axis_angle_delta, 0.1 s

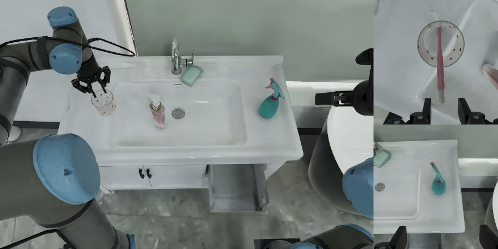R 378 -389 431, 51 1 -86, 0 -100 -2, 87. L 589 307 177, -11 -6 -99, 48 -87 0, 35. Camera 36 0 972, 46 -2 -89, -2 -100 1

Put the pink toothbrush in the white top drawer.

right position: 0.0 0.0 0.0; gripper: 8.8
left position: 0.2 0.4 -0.1; rotation: -0.04 0.31 0.95 1.7; gripper: 3.5
